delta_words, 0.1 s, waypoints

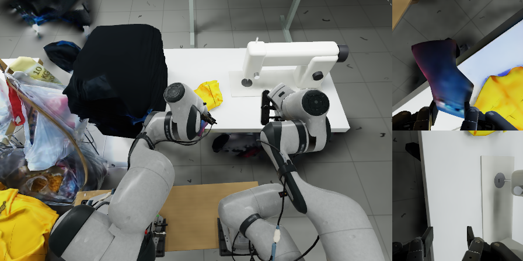R 312 780 513, 3 87 50, 5 -50 87, 53. L 35 852 529, 31 91 29, -74 4 67, 40. Camera 1696, -1 88 48, 100 2 0

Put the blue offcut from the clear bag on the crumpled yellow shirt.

R left 1 down 1 tipaway 0 open 1 L right 5 up 10 away 36 tipnear 1 tipright 1 close 39
